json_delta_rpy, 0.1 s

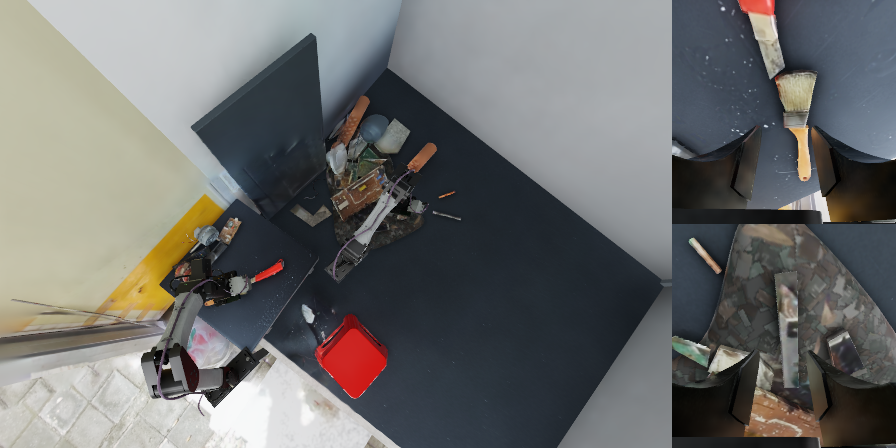R 16 -704 119, -40 -17 -90, -38 92 0, 52. L 237 112 382, -17 -30 -94, -86 51 -1, 55. Camera -83 -146 1524, 19 -19 -96, -70 -71 0

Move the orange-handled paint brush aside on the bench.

{"right": {"position": {"x": 10.8, "y": 3.9, "z": 0.9}, "rotation": {"roll": 1.2, "pitch": -3.3, "yaw": -2.1}}, "left": {"position": {"x": -0.2, "y": -0.1, "z": -0.4}, "grip": 0.64}}
